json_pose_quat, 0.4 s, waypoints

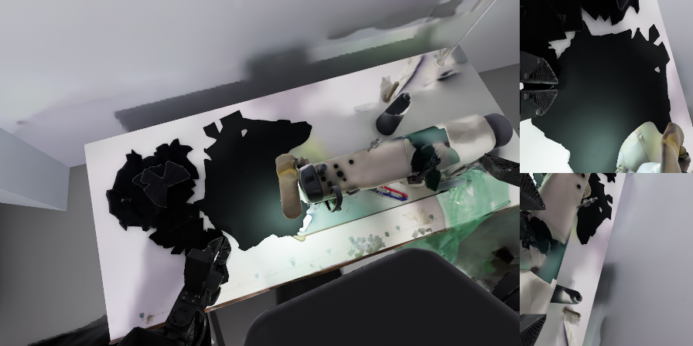R 261 -430 323, 73 33 -59, 39 -92 -4, 108. L 256 113 61, 60 -41 -68, -55 -83 1, 10. Camera 157 47 823, 31 -10 -95, -30 -95 0
{"right": {"position": [0.261, -0.430, 0.323], "rotation": [0.105, -0.877, -0.169, -0.438], "gripper": 0.108}, "left": {"position": [0.256, 0.113, 0.061], "rotation": [0.120, 0.879, -0.263, 0.378], "gripper": 0.010}}

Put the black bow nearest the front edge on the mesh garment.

{"left": {"position": [0.268, 0.155, 0.197], "rotation": [0.205, 0.795, -0.420, 0.387], "gripper": 0.000}}
